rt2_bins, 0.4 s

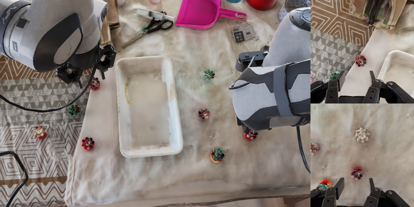R 285 -287 62, -14 -1 -99, 4 -100 1, 54. L 432 102 74, -2 0 -100, 35 -94 0, 54. Camera 17 -6 849, 40 -5 -92, -8 -100 2

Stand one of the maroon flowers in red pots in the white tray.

0 128 128 128 128 128 128 98 128 127 120 128 128 128 100
